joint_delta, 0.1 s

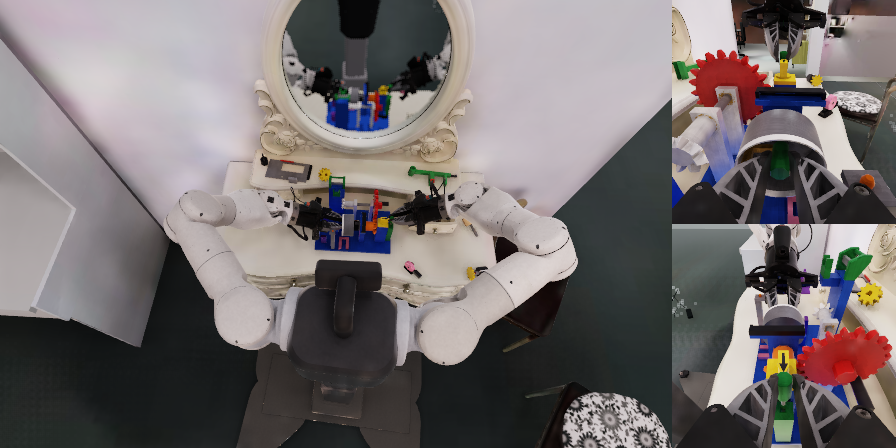R joints 26 -37 -62 -88 78 -25 52, 407 -145 147, -1 85 -52, 100 0 0, 12. L joints -7 -51 54 -85 -84 -34 -38, 407 18 98, 0 -94 -34, -100 -1 2, 15. Camera -199 12 1242, 47 2 -88, 6 -100 1

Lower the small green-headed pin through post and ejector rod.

R480508505506510477498488 L500500500500500500500485
